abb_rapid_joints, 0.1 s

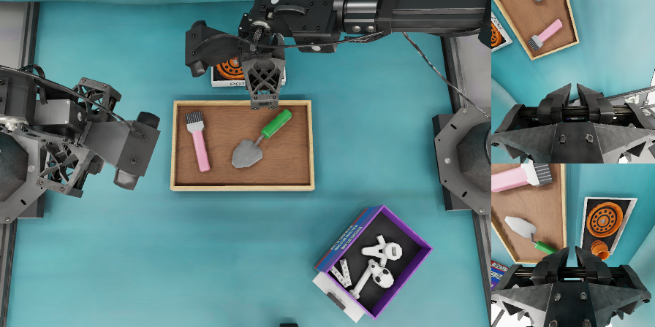R joints -20 26 -1 1 66 -20, 146 -38 71, -2 -1 -100, 100 1 -2, 13. L joints 0 -17 36 0 70 18, 0 211 158, 0 -2 -100, -95 31 -1, 12. Camera -128 -3 673, 20 0 -98, -2 -100 0
T_ROB_R: MoveAbsJ [-19.8,26.0,-1.0,0.5,65.7,-19.8], vmax, fine, tool0;
T_ROB_R: g_MoveTo 12.7;
T_ROB_L: MoveAbsJ [-0.4,-17.2,35.9,-0.1,70.2,18.2], vmax, fine, tool0;
T_ROB_L: g_MoveTo 11.9;

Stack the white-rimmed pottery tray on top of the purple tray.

T_ROB_R: MoveAbsJ [-21.1,27.8,-4.1,0.4,65.8,-20.4], vmax, fine, tool0;
T_ROB_R: g_MoveTo 11.6;
T_ROB_L: MoveAbsJ [-0.4,-16.5,36.2,0.0,70.1,18.2], vmax, fine, tool0;
T_ROB_L: g_MoveTo 11.6;
